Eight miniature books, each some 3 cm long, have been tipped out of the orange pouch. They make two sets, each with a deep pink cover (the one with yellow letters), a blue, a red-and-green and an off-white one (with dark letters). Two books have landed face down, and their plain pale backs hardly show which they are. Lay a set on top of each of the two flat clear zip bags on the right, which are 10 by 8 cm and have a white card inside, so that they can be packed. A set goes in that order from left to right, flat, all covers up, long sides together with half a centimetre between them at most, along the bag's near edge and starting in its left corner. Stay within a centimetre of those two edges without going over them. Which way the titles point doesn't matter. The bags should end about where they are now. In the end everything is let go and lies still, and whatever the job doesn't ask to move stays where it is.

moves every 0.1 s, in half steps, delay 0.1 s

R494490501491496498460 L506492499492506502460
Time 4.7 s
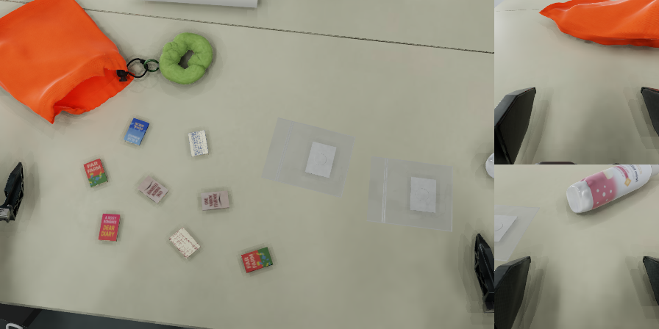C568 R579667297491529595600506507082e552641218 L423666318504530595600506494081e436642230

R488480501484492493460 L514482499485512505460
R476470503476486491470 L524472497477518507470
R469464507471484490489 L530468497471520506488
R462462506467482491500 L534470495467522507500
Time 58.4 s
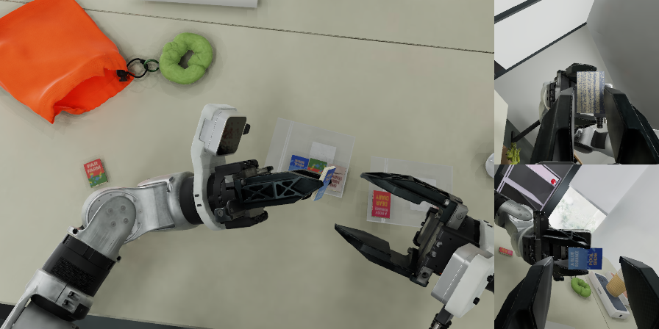C568 R522622291407487535535439571046e568627231 L519624296586450499453421460020e451645263

L503486493
L503488493
L503488493
L503488493
L501490496
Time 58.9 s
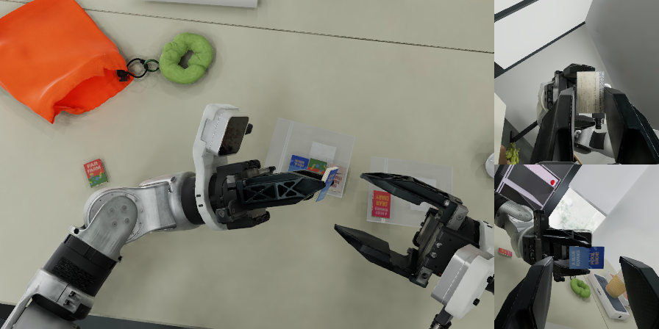C568 R522622291407487535535439571046e568627231 L519623296586449498453422460020e451645264

L502494498
hold
hold
hold
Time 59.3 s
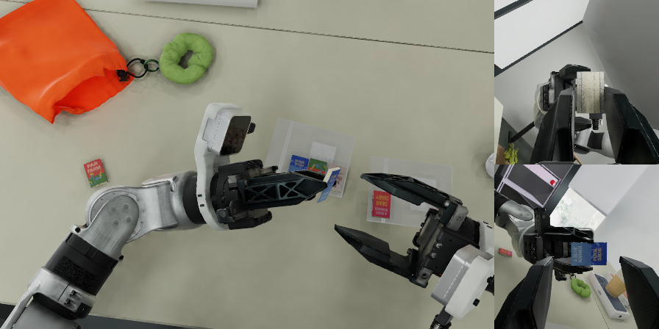C568 R522622291407487535536439571046e568627231 L520622296585448497451422460020e451645264

R492500508
R487502513
R483504516
R485506514
R485504514
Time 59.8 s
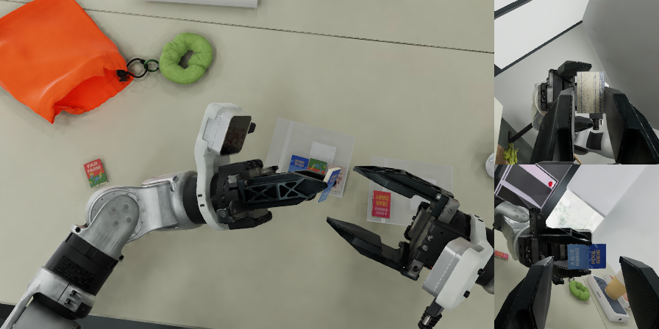C568 R520622293408485536537439570046e567628232 L520622296585448497451423460020e451645264

R487504513
R486504511
R488504511
R491504506
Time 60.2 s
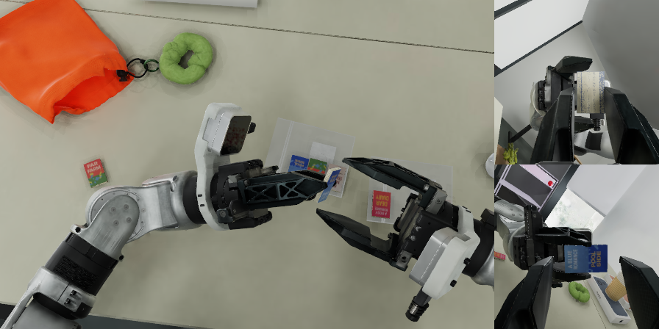C568 R518622295408486536537439570046e566629234 L520622296585448497451423460020e451645264

R495502503
hold
hold
hold
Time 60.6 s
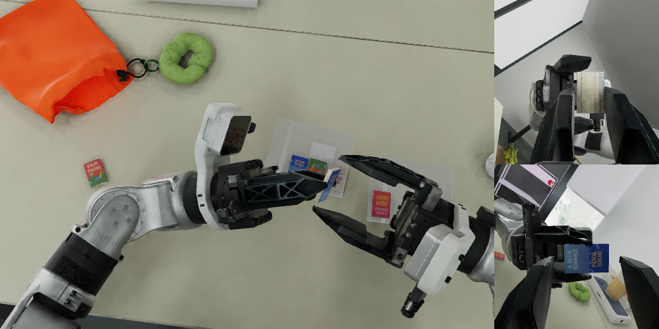C568 R518623295408486536537439571046e566629235 L520622296585448497451423460020e451645264

R498500500502500498476
R498500500502500498476
R498498500500498500487
R498500498500498500492
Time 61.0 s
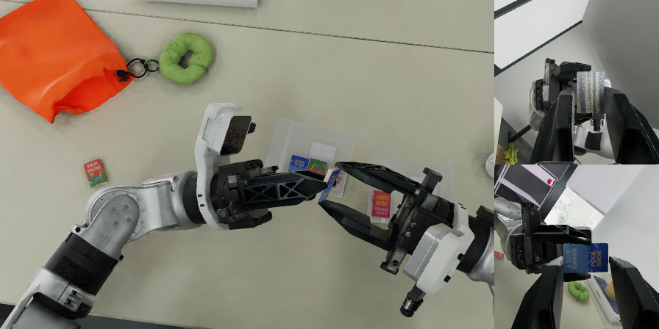C568 R518623295408486536537439570031e566629235 L520622296585448497451423459020e451645264

R500500498500498500492
R500502498500500500492
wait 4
L500500500500500500516
L500500500500500500516
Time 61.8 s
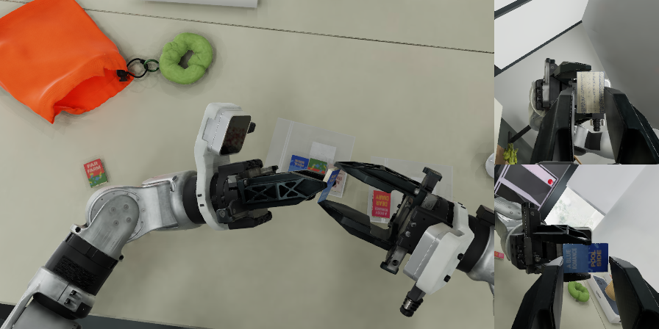C568 R518623295408487536536439570031e566629235 L520622295585448496451423460022e451645264

L500500500500498500511
hold
hold
hold
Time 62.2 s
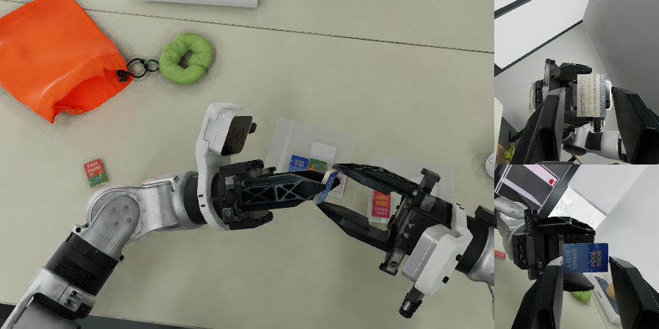C568 R517623295408487536536439571031e566629235 L520622295586448496452423459034e451645264

hold
R512496491 L488502509
R523494483 L477504517
R530496485495500495490 L466512522504500509500
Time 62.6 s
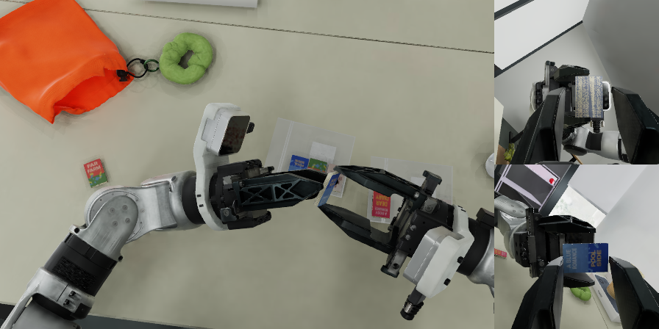C568 R519623294408488536536439571031e567628233 L518622296586448497452423459034e449645264

R529500492489500488490 L464516520510500518500
R532512497482502482490 L455520520517500529513
R535520500476504477490 L449526521522500534513
R536526504476506475490 L446530522523500538507
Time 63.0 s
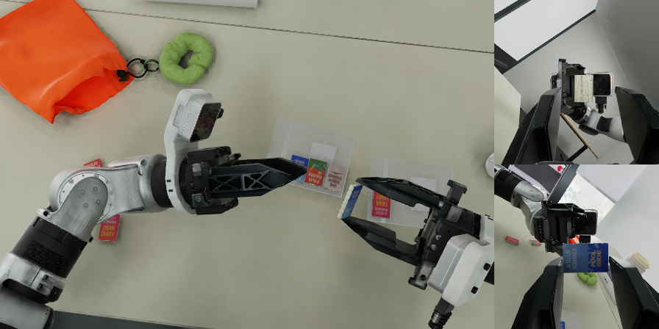C568 R524625292407499536530442575031e569624231 L512626299591460493462420454043e444641267

R535528509474506475490 L444530525523498540500
R531532512474506475490 L444530525523498540500
R532532514474506473490 L442530523525498540500
R534538515473506471490 L444532523525496538500
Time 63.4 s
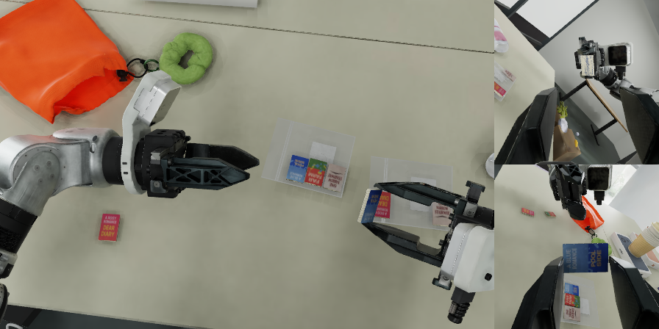C568 R529630293409520537523449583031e572618231 L502632302598485489481421442046e435634270

R534540515473506471490 L443536521523496540500
R532544515473506469490 L442534523525496540500
R532544515473508469490 L442532523525498540500
R533544517473508469490 L442532523527498539500
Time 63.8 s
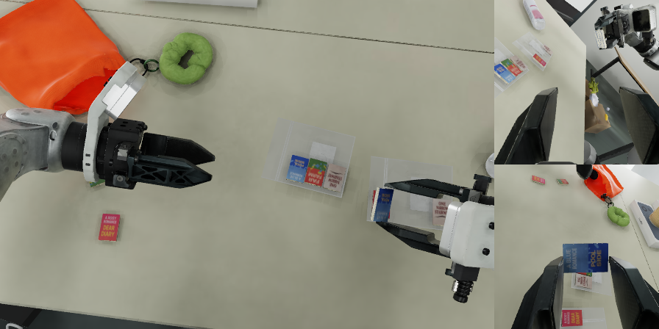C568 R533637295415540534516459590031e573614233 L492639305599511489500427431046e429628271

R534546517471508470490 L442534523526496541500
R534546517471508470490 L440536524527496541500
R532546515471508470490 L441536521527498541500
R530546516473508469490 L439538522527496541500
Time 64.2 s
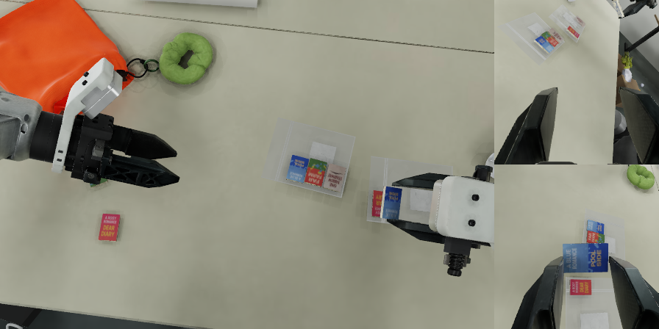C568 R537644298424559527512471595031e573613238 L483646307593536492516440421046e425622270

R531546518473508469490 L439538522526496541500
R533546517472508467490 L438538524527496541500
R533546517472508467490 L438538524527496541500
R532546515472510467490 L438540524528496543500
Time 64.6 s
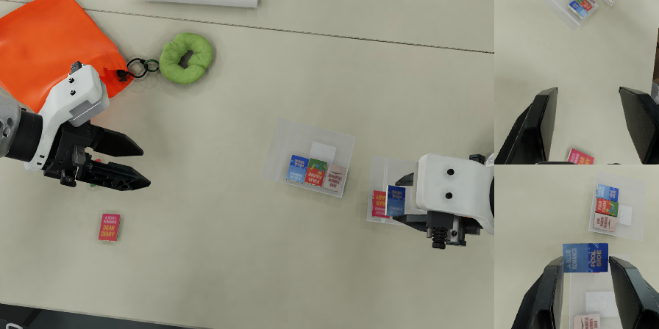C568 R540653301439577517509486599031e570613246 L472654310580560500529460413046e422619268

R532546515472510467490 L440540524528496543500
R532542514475508469490 L444538523527496541500
R527538510478508474490 L449534521524496536500
R526530509483508477490 L455526520521496530500
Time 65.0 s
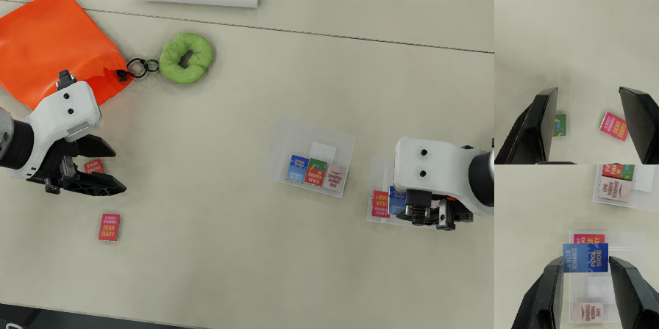C568 R542660303451587507510498599031e567613252 L465661311567574508536477410046e420617266

R520516508491506486490 L467512518515496519500
R516510507496504491490 L471510517514496515500
R511508506 L473510516514496515500
R508508507 L473512516512496518500
